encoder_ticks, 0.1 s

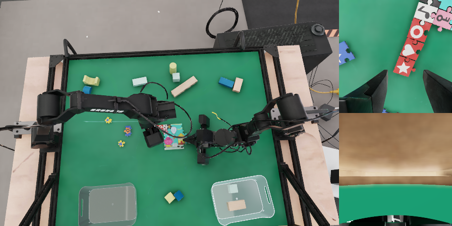R joints 11 116 21 68 15 8, -25 -73 10, 10 90 -43, -99 12 0, 0. L joints 5 121 88 -57 0 -14, 34 71 29, 0 1 -100, -95 -33 0, 37. Camera -204 -12 971, 29 0 -96, -5 -100 -1
2175,3371,2289,2827,2221,2138,0,2109,3426,3045,1399,2044,1886,37

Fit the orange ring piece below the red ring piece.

2177,3372,2287,2813,2222,2138,0,2106,3423,3040,1405,2039,2183,37
